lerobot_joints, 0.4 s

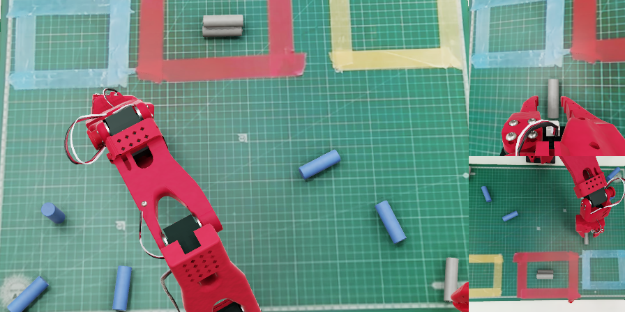R joints -29 31 -15 49 64, 272 156 42, 38 21 -90, 4 -98 -21, 24. Camera -10 1 871, 26 1 -96, 0 -100 -1
{"j1.pos": -28.7, "j2.pos": 30.6, "j3.pos": -15.4, "j4.pos": 49.2, "j5.pos": 63.9, "grip.pos": 21}

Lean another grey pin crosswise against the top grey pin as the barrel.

{"j1.pos": -28.8, "j2.pos": 43.0, "j3.pos": -37.1, "j4.pos": 65.6, "j5.pos": 63.8, "grip.pos": 21}
